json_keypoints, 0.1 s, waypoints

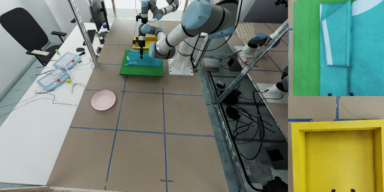R 434 -410 192, 0 0 -100, -1 -100 0, 27. L 447 -5 116, -1 61 -79, 1 -79 -61, 30. Camera 367 1124 995, 2 -57 -82, -100 -5 1
{"right": {"points": [434.3, -409.1, 311.8, 434.6, -386.2, 191.7, 434.3, -433.0, 191.9]}, "left": {"points": [447.3, -78.0, 211.4, 446.9, -24.4, 101.1, 446.2, 15.2, 131.7]}}

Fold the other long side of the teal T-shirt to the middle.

{"right": {"points": [434.2, -409.2, 311.6, 434.2, -386.2, 191.5, 434.0, -433.5, 191.8]}, "left": {"points": [447.4, -79.9, 216.1, 446.8, -24.3, 107.4, 446.3, 11.4, 135.0]}}
